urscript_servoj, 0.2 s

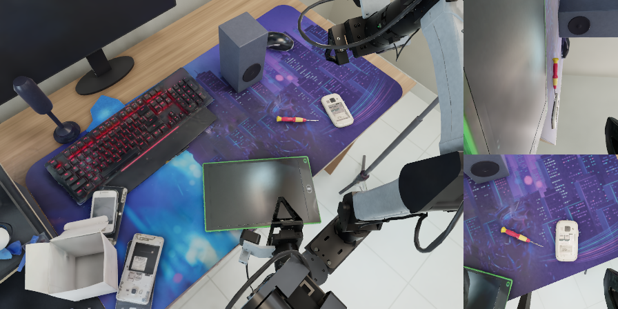R joints -39 80 96 -80 -9 -15, 248 -398 297, 44 -16 -88, -36 -93 -1, 98. L joints -89 123 26 77 -50 -105, 135 -130 30, 78 -59 -23, 17 -16 97, 95. Camera 53 90 766, 33 -29 -90, -66 -75 0
servoj([-0.6818, 1.3916, 1.6798, -1.3940, -0.1545, -0.2702]) # right
rq_move(1) # right
servoj([-1.5568, 2.1456, 0.4483, 1.3358, -0.8699, -1.8304]) # left
rq_move(7) # left

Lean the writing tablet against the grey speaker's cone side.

servoj([-0.7182, 1.4007, 1.6933, -1.3887, -0.1737, -0.3240]) # right
rq_move(0) # right
servoj([-1.5568, 2.1456, 0.4471, 1.3359, -0.8705, -1.8316]) # left
rq_move(6) # left
